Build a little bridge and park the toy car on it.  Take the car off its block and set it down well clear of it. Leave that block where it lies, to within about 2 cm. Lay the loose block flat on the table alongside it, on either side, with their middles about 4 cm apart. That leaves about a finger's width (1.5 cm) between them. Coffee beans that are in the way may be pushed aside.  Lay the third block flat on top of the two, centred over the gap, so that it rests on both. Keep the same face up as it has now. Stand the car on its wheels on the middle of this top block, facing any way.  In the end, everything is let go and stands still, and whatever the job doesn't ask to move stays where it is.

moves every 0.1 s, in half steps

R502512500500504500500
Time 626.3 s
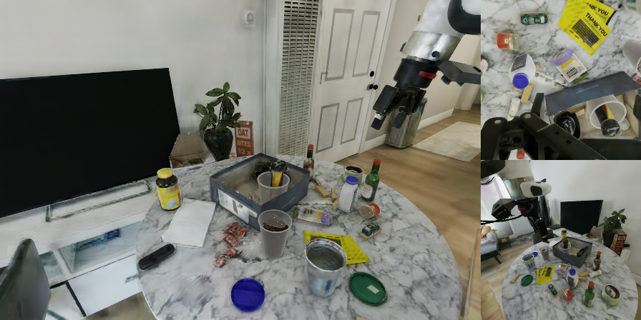C526 R595554396480598508413486452089e672456295

R506522501498510500500
R512552503496526498500
R517576506496542498500
R523602510491566495500
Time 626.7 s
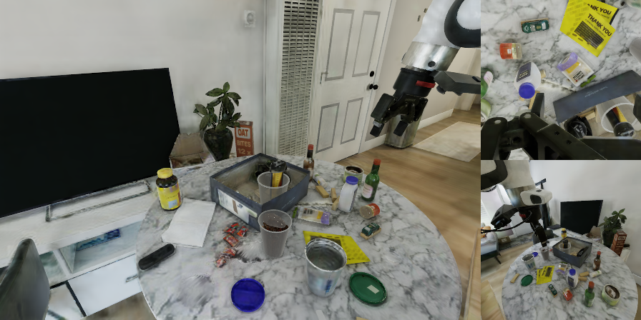C526 R597561396481598508408486465089e670455297

R525620509489582493500
R523622510487592493500
R521620510487596493500
R519612510487596493500
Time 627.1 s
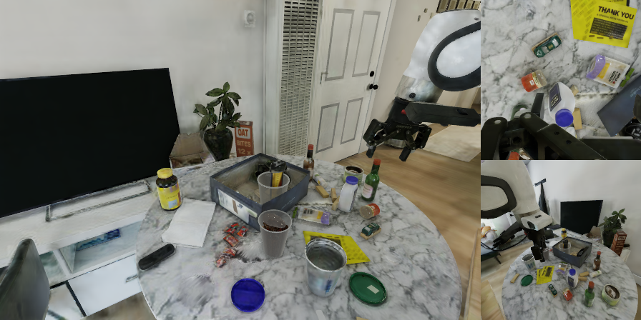C526 R601578396489599509401489509089e661453304

R519608510487596493500
R519608510487596493500
R519610510487596493500
R521616512487592493500
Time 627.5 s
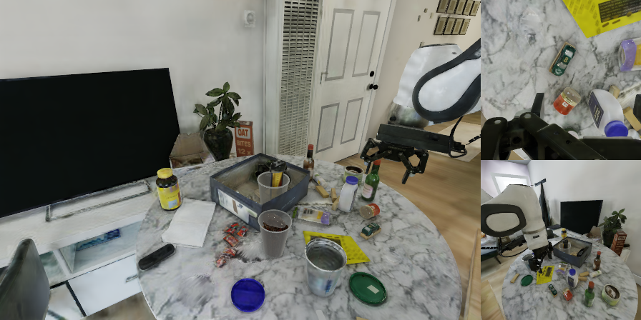C526 R605594396496600505417494556089e651453316

R522620514487588493500
R518612516489572495500
R514604517492558497500
R506580517496536498500
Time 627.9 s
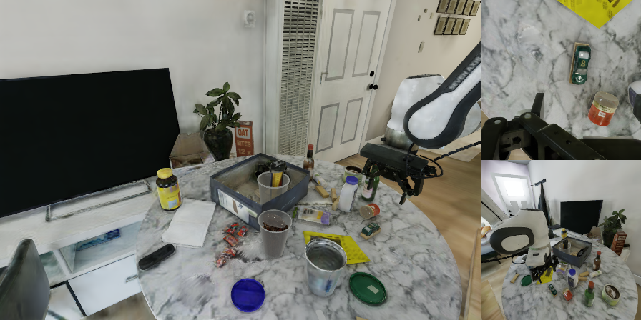C526 R609610396499600500442499581089e645456330

R502560516498520498500
R498534516500508498500
R498514516
R498504516
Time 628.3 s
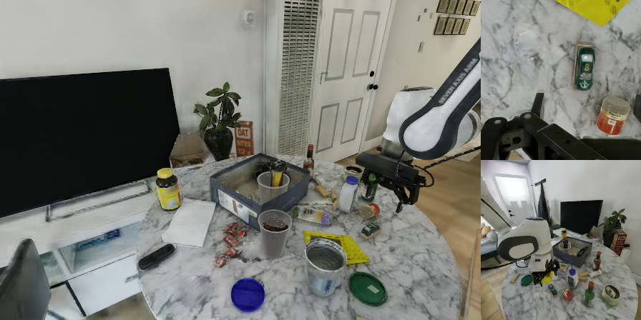C526 R609616397500600499446501584089e642458338

R499498514
R501498512
R501498512
R501500510
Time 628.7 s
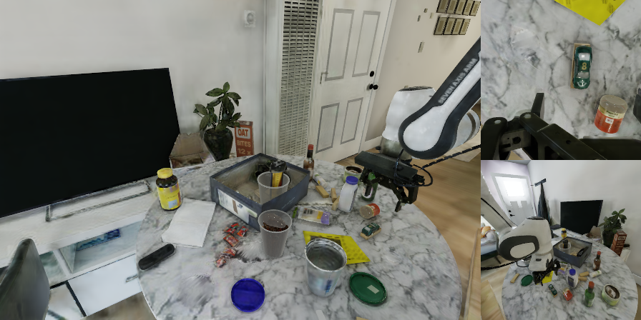C526 R609615398500600500447500585089e642459338

R501500506
hold
hold
hold
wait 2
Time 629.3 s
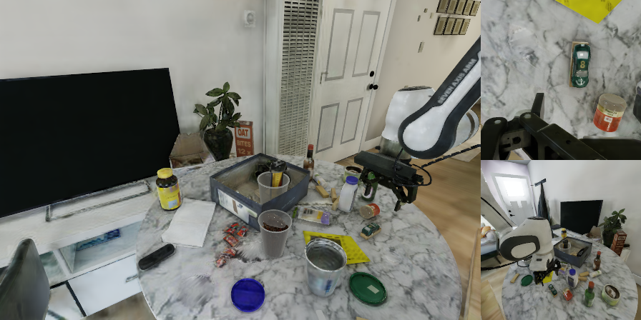C526 R609615398500600500447500585089e642459338

R498506500500500500466
R498512500500500500466
R494524501500500500469
R492536501500500500479
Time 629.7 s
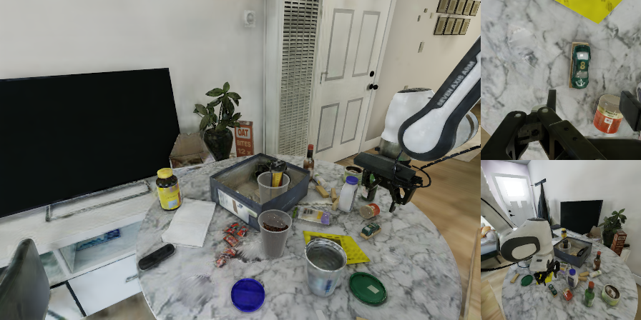C526 R608617398500600500447500585062e642460340

R490554501500502500488
R488566499
R488576499
R486580499
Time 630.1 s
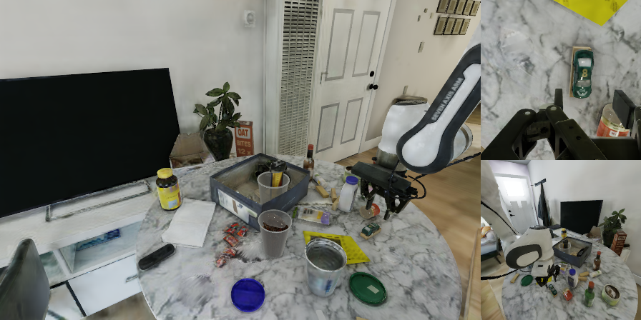C526 R608625398500600500448500585055e638464348

R488576501
R490570501
R492560503
R494550503
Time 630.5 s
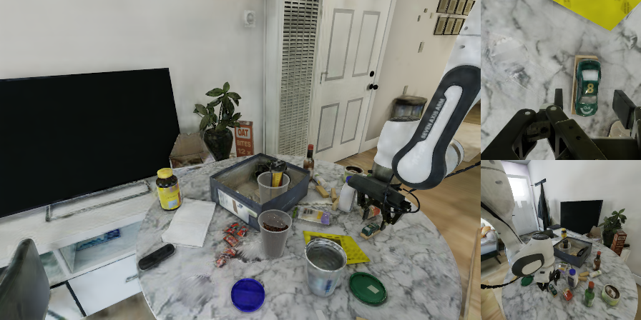C526 R607635398500600500448500585055e633470356

R494536503
R494526503
R494514503
R496506502
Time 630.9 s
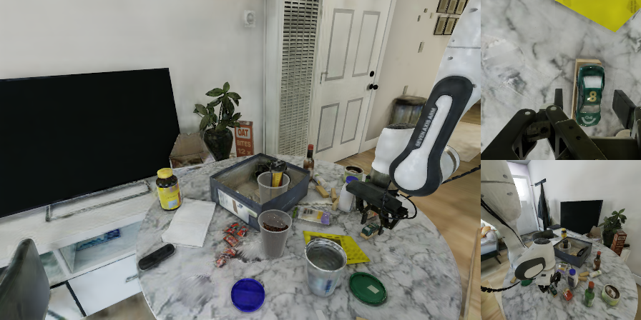C526 R607639398500600499448501585055e631474359

R496502500
hold
R496498498
R496498498
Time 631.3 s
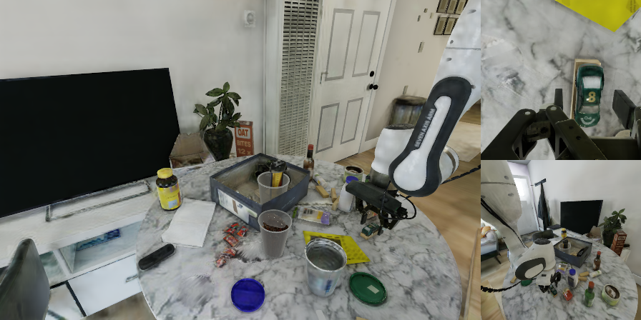C526 R607640399500600500448500585055e631474360

R496498498
hold
hold
hold
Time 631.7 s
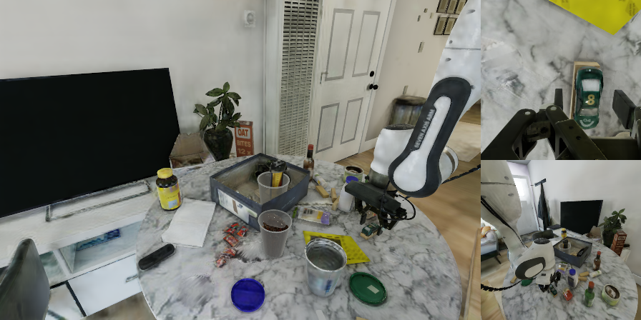C526 R606640398500600500447500585055e630474359

hold
hold
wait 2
R500498500500500502460
R502498500500500502460
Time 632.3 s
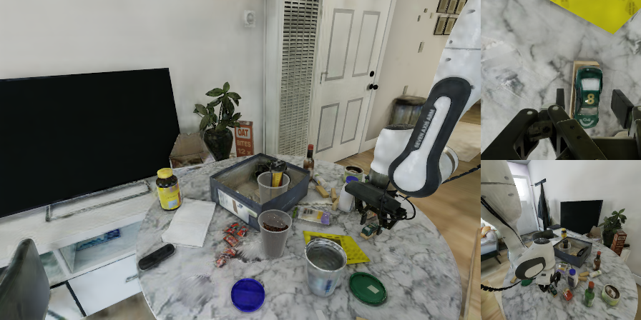C526 R606640399500600500448500585047e630474359

R502498500500500502460
R502500498500500500460
R502500498498500500467
R502500496498498500474
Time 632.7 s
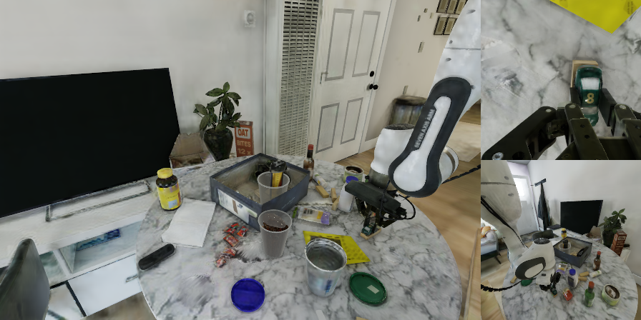C526 R606640399500600500448500585026e630474359

R502500496498498500474
R502500496498498500474
R502500496
R502500496
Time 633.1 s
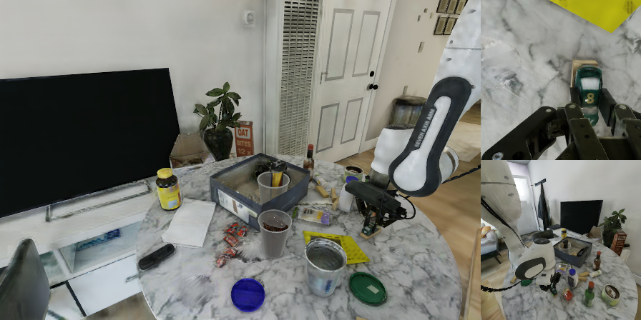C526 R606639399500600500448500585026e631474360

R502500496
R502500496
R502488496
R502478496
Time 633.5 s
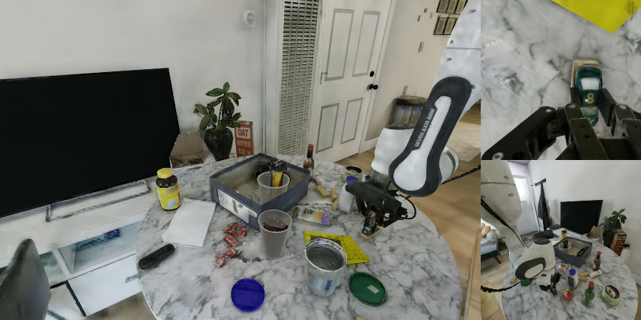C526 R606639399500600500447500585026e631473359

R501458486500498500490
R499438476500494500490
R498434444502476500490
R497436414502460500490
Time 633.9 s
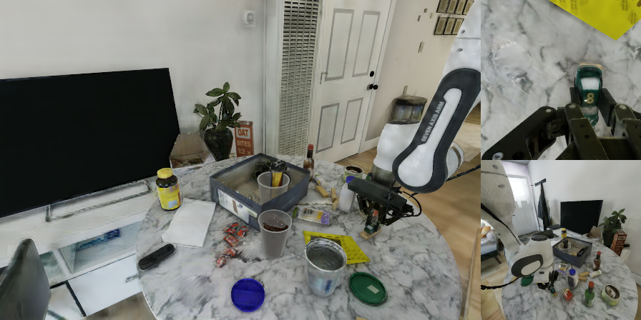C526 R606635395500600499441500581026e633470355

R498450390502442500490
R497462380502430500490
R496476384502426502490
R493484392504428502490
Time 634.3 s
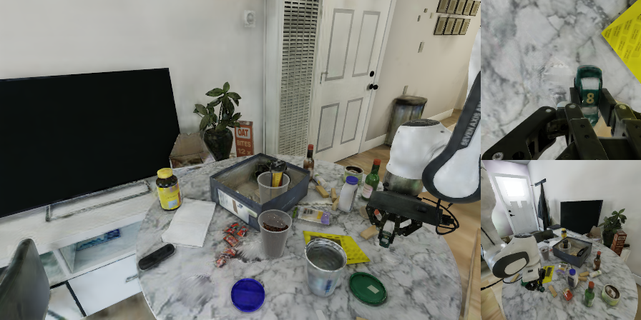C526 R606631377501600498418502557026e634465347

R492496408504434504490
R494506420506442503490
R494520440504452504490
R493532454504460504490
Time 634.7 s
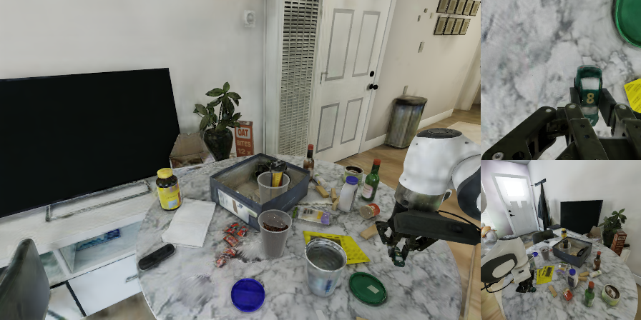C526 R605633364501600498405501530026e629465343

R494544477504472504490
R495552492504480502490
R498552504504488502490
R496550515504494500490
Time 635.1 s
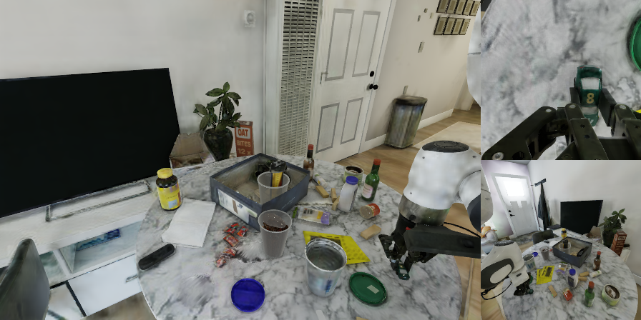C526 R606638359500600498402501520026e621469345

R494542521
R492534523
R492524523
R492516521
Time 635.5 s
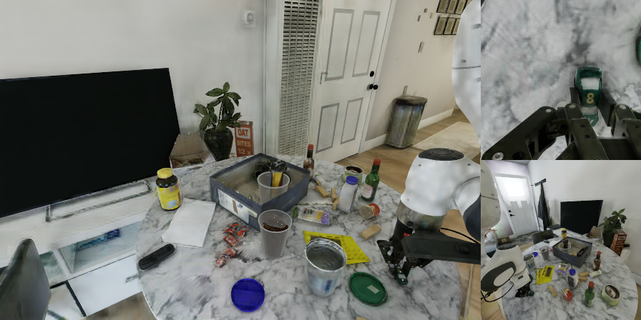C526 R606642359501600498402501519026e617473348

R492510521
R492506521
R492504519
R494504519
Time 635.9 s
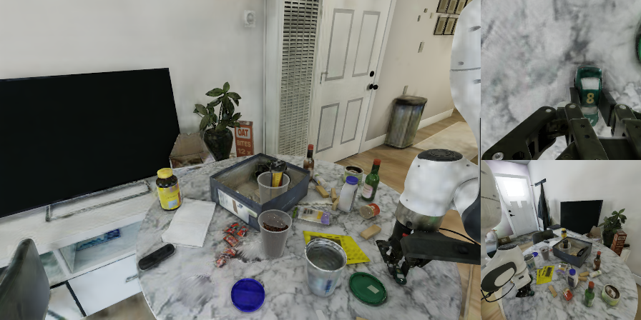C526 R605642360501600499402501519026e616474348

R494504515
R497504510
R499504506
hold
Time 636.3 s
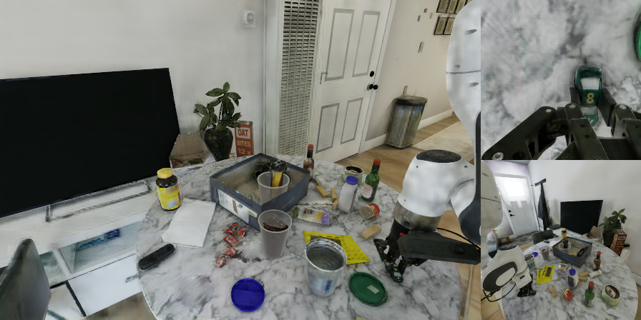C526 R605643362500600500402500519026e614475348

hold
hold
hold
hold
R502500498498500500540
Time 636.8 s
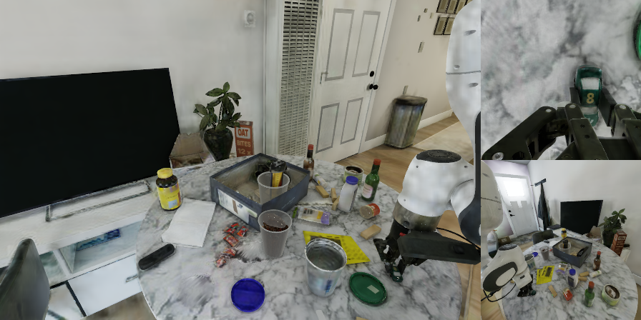C526 R605643362500600501402500519026e614475348

R502500498498500500540
R502500498498500500540
R500498498498500500540
R500488498500500500540
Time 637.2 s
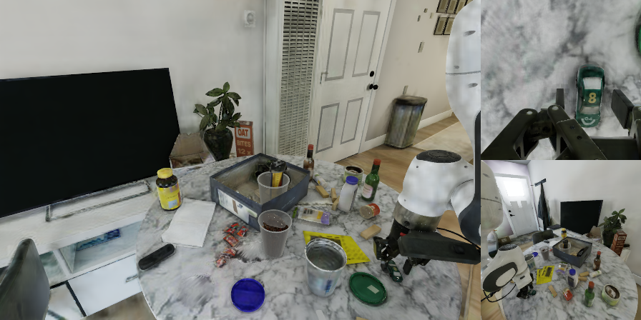C526 R605643362500600500402500520057e614475348

R498476498500500500537
R495448494500500500528
R493422493498500500519
R479400472498502500510
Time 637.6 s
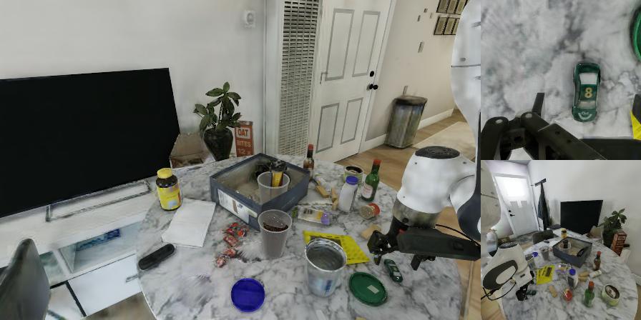C526 R604640362501600500402501520089e618472345

R467388451
R448396425500506502500
R436408404500510500500
R421430384502512500500
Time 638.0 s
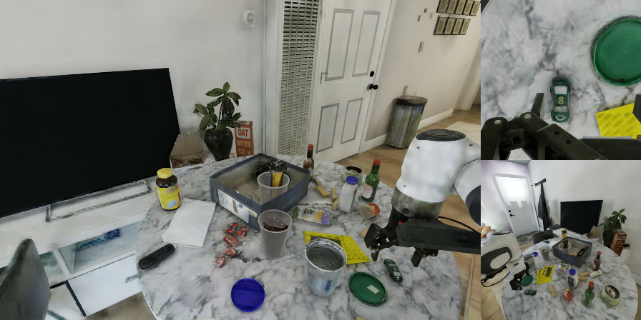C526 R595628354500600499402500520089e628462335

R412446373502514500500
R415464376502514500500
R419476384502514498500
R432490409502512498500
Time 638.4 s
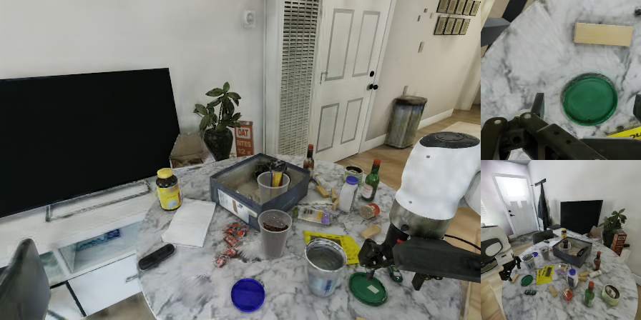C526 R582624336499600499403499524089e628459325

R440500428502510498500
R454506449502508498500
R468512463500506496500
R482512482502506496500
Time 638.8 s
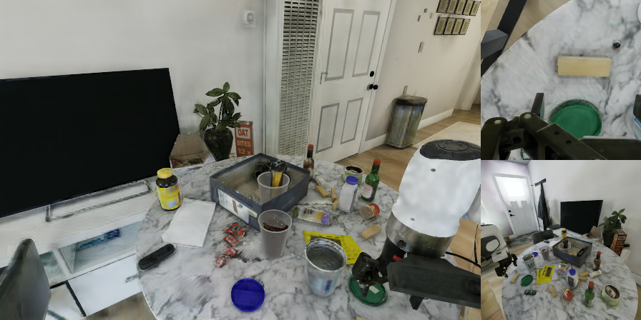C526 R575624327498600500403498526089e625460322

R491510493502504496500
R496506496
R498504498
hold
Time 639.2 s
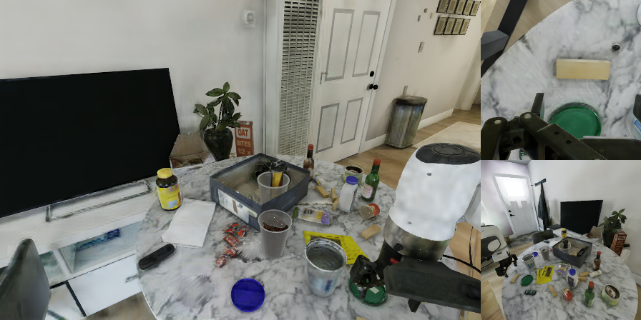C526 R574625327499600500404499526089e623460322

hold
hold
hold
hold
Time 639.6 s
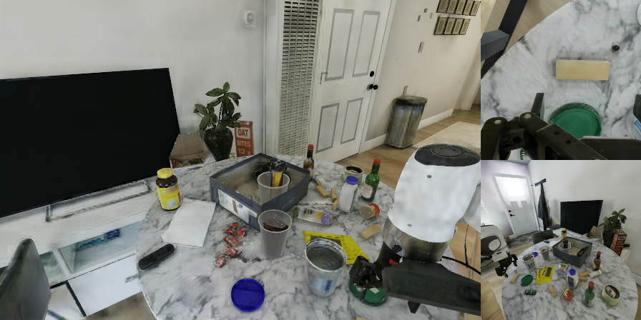C526 R574625327500600500404500527089e623460321

hold
hold
hold
R500508498
R497516494
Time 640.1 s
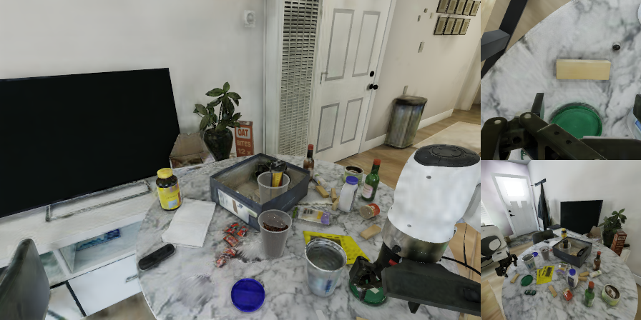C526 R574626327500600501404500527089e622461321

R493538491
R489556487
R487570487
R487578489498502502500
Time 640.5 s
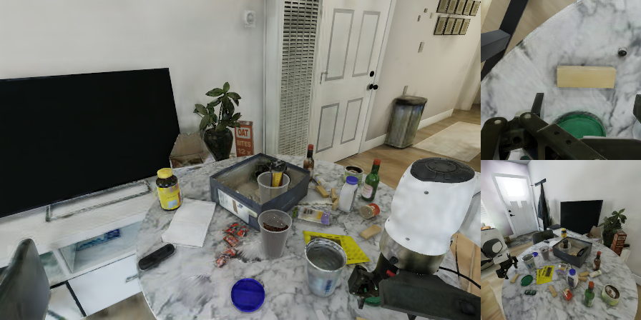C526 R574632326501600501404501527089e615465321

R489574493
R489570495
R490558499
R490548499
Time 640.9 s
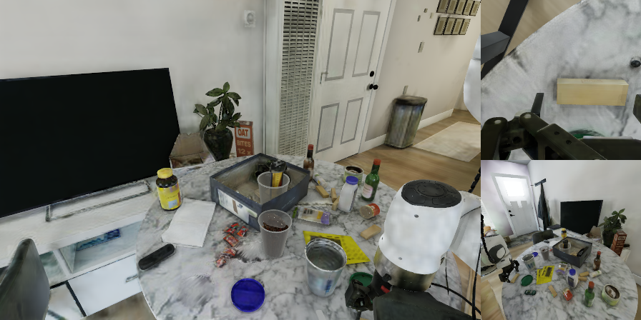C526 R574641325502600500404502528089e604472321

R490536499
R490526499
R492516497
R492508497
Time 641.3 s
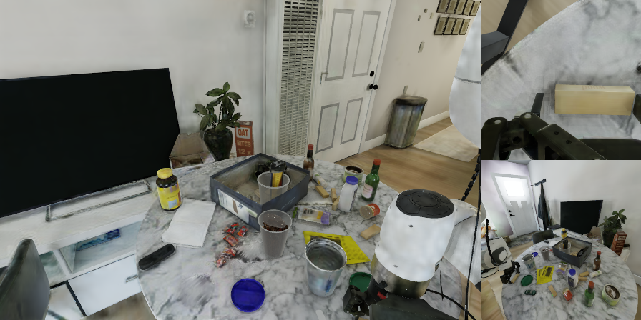C526 R574645325502600500404502527089e600476321

R492502497
R494498497
R494498499
R496498498
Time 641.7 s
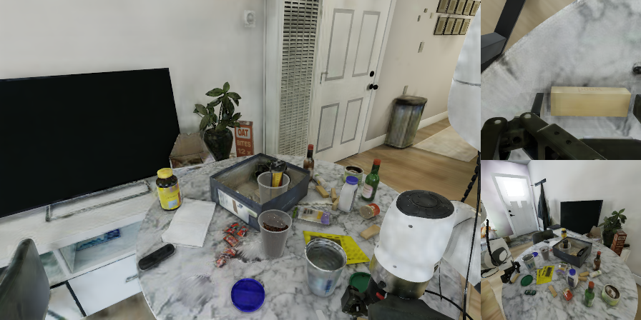C526 R572645325501600500404501528089e599477321

hold
R504500498
R506498497
R506498497
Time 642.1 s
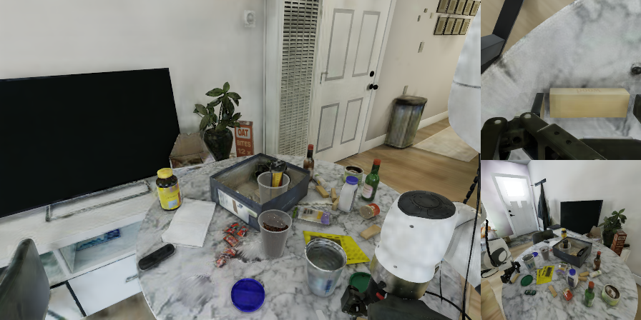C526 R572645325500600500404500529089e599477320

R504498500
hold
hold
hold
